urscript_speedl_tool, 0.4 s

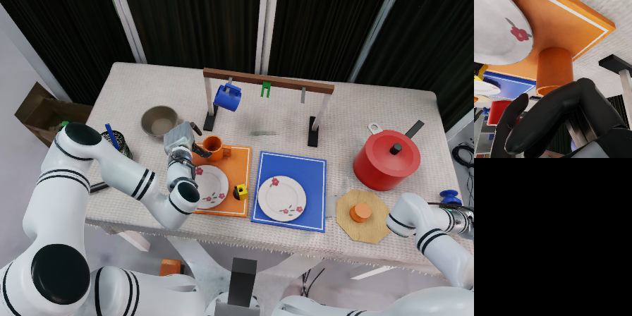R 606 803 272, 15 57 81, 98 0 -18, 66, tips -28 88 128, -40 142 137, -37 79 86, -44 88 62, -63 86 55. L -91 743 440, 65 70 28, -40 1 92, 67, tips 8 84 127, 25 139 144, 24 83 82, 40 84 70, 57 81 61. Camera 834, 0 88 47, 100 0 0

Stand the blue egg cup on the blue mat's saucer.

speedl(in_tool([-0.001, -0.002, 0.027, -0.01, 0.01, 0.00]), a=5) # right
rq_move(197) # right
set_thumb([0.007, 0.016, -0.015]) # right
set_index([-0.001, -0.025, -0.001]) # right
set_middle([0.000, 0.000, 0.000]) # right
set_ring([0.000, 0.000, 0.000]) # right
set_little([0.000, 0.000, 0.000]) # right
speedl(in_tool([0.000, 0.000, 0.000, 0.00, 0.00, 0.00]), a=5) # left
rq_move(71) # left
set_thumb([0.000, 0.000, 0.000]) # left
set_index([0.000, 0.000, 0.000]) # left
set_middle([0.000, 0.000, 0.000]) # left
set_ring([0.000, 0.000, 0.000]) # left
set_little([0.000, 0.000, 0.000]) # left
